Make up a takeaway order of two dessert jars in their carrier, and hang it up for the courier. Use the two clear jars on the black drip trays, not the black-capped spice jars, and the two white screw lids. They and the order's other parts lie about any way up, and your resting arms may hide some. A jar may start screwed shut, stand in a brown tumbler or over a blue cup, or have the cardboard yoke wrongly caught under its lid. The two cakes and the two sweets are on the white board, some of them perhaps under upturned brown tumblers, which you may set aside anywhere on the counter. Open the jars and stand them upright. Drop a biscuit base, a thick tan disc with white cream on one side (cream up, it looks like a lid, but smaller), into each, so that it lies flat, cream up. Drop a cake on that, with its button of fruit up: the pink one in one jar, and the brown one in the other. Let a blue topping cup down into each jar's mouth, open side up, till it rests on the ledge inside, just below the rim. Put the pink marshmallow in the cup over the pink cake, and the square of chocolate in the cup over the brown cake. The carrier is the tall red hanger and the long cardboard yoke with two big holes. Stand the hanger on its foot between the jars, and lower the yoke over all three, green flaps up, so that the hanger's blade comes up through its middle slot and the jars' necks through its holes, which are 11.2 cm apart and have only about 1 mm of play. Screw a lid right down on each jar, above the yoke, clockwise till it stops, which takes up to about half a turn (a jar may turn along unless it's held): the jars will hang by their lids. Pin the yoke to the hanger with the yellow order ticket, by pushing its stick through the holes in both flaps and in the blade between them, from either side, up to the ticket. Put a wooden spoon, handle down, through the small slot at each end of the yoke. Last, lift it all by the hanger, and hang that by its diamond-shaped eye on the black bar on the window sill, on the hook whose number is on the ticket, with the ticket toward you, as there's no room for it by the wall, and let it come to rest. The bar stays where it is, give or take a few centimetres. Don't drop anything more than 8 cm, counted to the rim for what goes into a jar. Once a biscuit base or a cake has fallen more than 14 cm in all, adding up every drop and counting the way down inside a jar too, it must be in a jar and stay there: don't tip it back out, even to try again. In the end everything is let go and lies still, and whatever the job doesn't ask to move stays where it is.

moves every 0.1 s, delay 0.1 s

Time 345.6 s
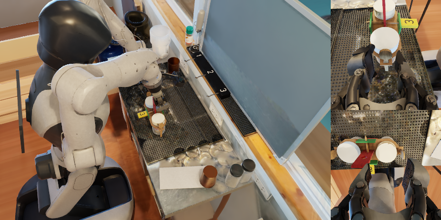C552 R496720431520598506531500405056e445626367 L479741467529534411405502469031e411657531

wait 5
R509500510 L498494506
R518500519 L496489513
R522501526 L496484519
R520502528 L496483521
R511502517 L499489514
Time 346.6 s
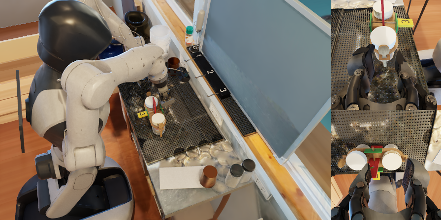C552 R503719439520598507531500405056e449628373 L477736472529534410405501470031e407656532

R494502510 L501496506
R483501509
R482500510e495499501
R486499506e496498498
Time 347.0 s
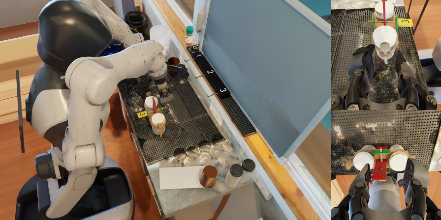C552 R500720444520598506531500405056e449629377 L477735474529534411405502470031e405655532

R487499504501500499500
R490498502
R492498501
R494499502
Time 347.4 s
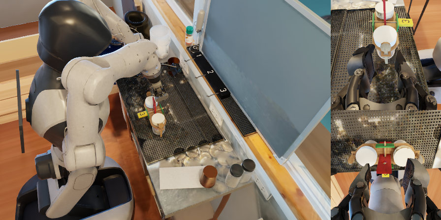C552 R495720445520598506531500405056e448628376 L477734474529534411405502469031e405655532

R495499502
R496499502
R496499502
R496499501
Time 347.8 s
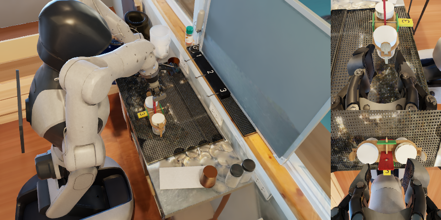C552 R493720445520598506531500405056e446628376 L477734474529534411405502469031e405655532

R497499501
Re495500503 Le504497497
Re496500503 Le504497497
hold
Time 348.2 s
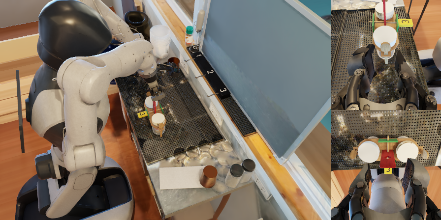C552 R491720445520598507531500405056e445627376 L477734474529534411405502470031e405655532

hold
hold
R497508499
R495515498
R495515498
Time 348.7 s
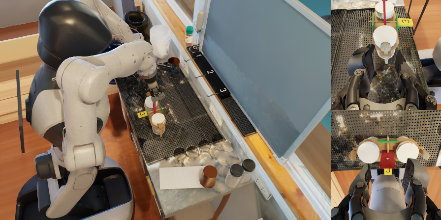C552 R491721445521598507531500405056e445627377 L477734474529534411405502469031e405654531

R496512499
R497510500
R497509500
R498506500
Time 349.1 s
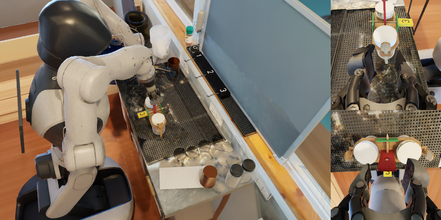C552 R490726444521598507531500405056e445628377 L477734474529534411405502469031e405654531

R498505500
R498505500
R498506500
R498507500
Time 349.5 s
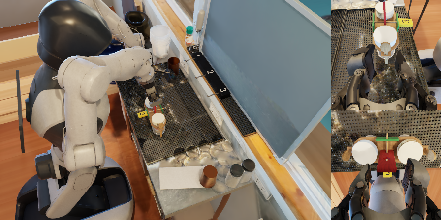C552 R489728444521598507531500405056e445628378 L477734474529534411405502469031e405654531

R498507500
R499504500500500500460e507501499
R500501501500500500460e507501499
R500500502500500500460
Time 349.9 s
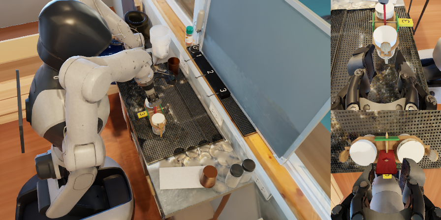C552 R488730444521598506530500405040e446628378 L477734474529534411405502469031e405654531

R500500502500500500465
R500500501500500500465
R500500501500499500465
hold
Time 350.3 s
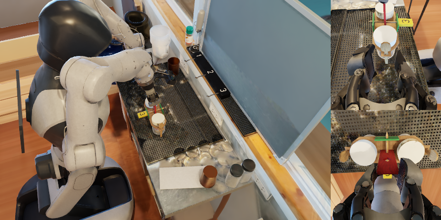C552 R488730444521598506530499405036e446628378 L477734474529534411405502469031e405654531

hold
hold
hold
hold
hold
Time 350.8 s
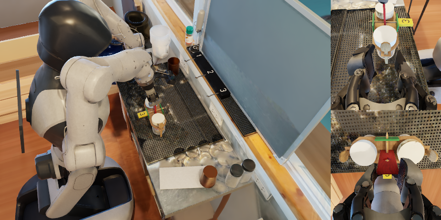C552 R488730444521598506531499405036e446628378 L477734474529534411405502469031e405654531

R500491500
R501482500
R508477503
R515476506
R526482505
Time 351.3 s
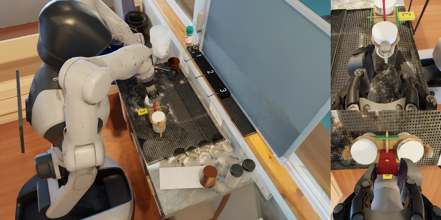C552 R489724444520598506532499405036e447628377 L477734474529534411405502469031e405654531

R533490503
R536496500
R537497500
R538497500500500500490
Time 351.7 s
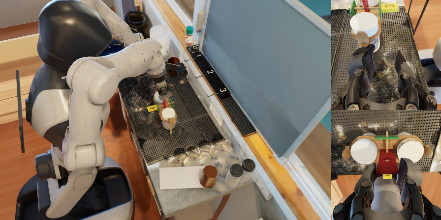C552 R502720445520598506532499405036e452630378 L477734474529534411405502469031e405654531

R538498501
R538498500e526511501
R537499500500500500490e527513500
R537498501501499500490
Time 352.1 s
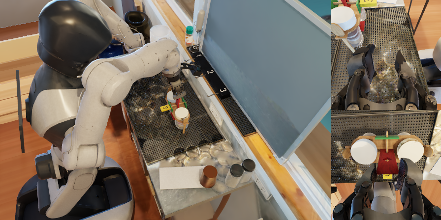C552 R517719445521598505533498406036e460634380 L477734474529534411405502469031e405654531

R537498501
R523499500
R520499500
R522499501
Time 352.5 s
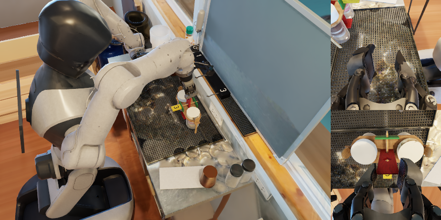C552 R528718446520598506534499406036e467638381 L477734474529534411405502469031e405654531

R525498500e517512501
R514499500e512508498
R510499501
R511499501
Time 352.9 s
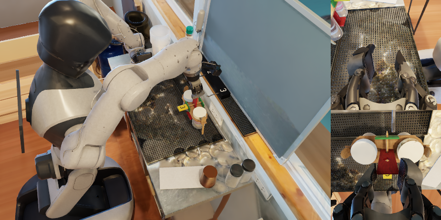C552 R535718446520598506534499406036e472642382 L477734474529534411405502469031e405654531

R513499500
R510499500500499500490
R508499500
R508499500
